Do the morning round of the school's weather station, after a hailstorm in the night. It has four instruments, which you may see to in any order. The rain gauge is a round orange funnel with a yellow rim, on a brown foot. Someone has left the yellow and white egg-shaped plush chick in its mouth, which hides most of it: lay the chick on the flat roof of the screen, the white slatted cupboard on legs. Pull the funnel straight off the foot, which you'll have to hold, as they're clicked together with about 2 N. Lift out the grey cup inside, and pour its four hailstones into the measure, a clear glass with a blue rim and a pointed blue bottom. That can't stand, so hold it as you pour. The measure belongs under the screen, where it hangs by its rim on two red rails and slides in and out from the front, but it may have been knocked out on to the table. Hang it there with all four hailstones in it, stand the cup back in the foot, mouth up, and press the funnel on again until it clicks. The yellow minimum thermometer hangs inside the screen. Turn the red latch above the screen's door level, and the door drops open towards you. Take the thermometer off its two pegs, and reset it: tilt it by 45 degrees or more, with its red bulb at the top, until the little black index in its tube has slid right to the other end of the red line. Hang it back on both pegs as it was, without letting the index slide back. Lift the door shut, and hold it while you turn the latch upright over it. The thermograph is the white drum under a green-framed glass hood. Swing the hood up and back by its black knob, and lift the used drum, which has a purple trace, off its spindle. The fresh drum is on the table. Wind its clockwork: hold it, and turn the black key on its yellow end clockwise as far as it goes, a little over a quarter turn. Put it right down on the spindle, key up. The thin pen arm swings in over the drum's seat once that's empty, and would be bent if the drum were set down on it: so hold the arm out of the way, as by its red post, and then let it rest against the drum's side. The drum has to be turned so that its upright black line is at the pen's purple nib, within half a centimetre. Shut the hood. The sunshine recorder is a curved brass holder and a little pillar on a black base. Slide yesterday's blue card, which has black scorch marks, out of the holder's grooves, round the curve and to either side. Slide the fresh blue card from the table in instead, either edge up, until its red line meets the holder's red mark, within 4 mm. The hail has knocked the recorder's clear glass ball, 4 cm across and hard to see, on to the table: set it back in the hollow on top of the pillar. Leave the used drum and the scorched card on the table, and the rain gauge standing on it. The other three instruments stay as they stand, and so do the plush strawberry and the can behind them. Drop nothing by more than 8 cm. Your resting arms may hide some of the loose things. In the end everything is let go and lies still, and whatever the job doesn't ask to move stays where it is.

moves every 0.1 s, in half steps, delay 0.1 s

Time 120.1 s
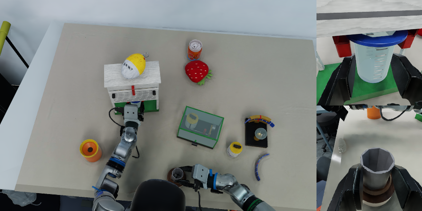C564 R514751300409535523525500597039e580716255 L476748374510514598599500490043e453740287

R498504495500498500492 L497500501500500500493
R497504497
R499504497
R499504497
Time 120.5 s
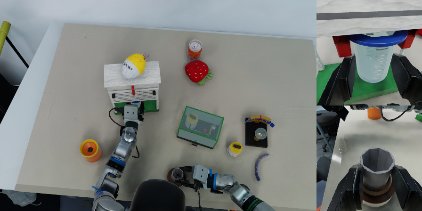C564 R514751300409534523524500597039e580716255 L476748374510514598599500490043e453740287

R499504497
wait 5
L499498497
L500494496
L501494479
L505494463
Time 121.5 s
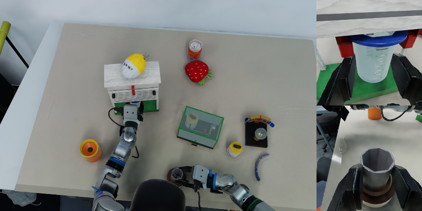C564 R514751300409534523524499597039e580716255 L476748374510515598600500490043e453740286

L508494450
L509494448
L508494445
L512494445
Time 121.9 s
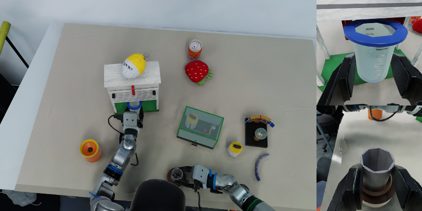C564 R514751300409534523524499597039e580716255 L476748366509515598600500491044e450742281

L515492444501504498490
L517488442500508496490
L531490435492526488490
L543492426484544481490
